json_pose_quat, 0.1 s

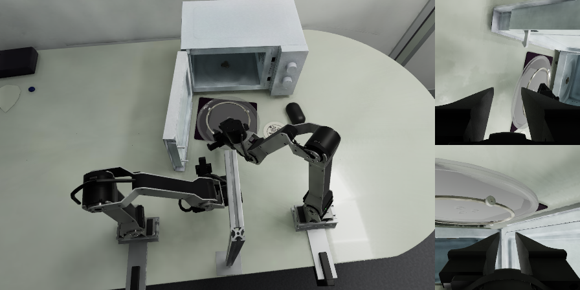R 338 1 62, 74 43 -52, -49 87 3, 23. L 161 59 87, 75 4 -66, 66 6 75, 36. Camera -187 34 916, 47 -3 -88, -8 -100 -1
{"right": {"position": [0.338, 0.001, 0.062], "rotation": [0.469, -0.213, 0.847, 0.134], "gripper": 0.023}, "left": {"position": [0.161, 0.059, 0.087], "rotation": [0.288, 0.619, 0.668, 0.296], "gripper": 0.036}}

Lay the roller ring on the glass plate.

{"right": {"position": [0.311, -0.041, 0.109], "rotation": [0.474, -0.212, 0.844, 0.137]}, "left": {"position": [0.161, 0.058, 0.087]}}
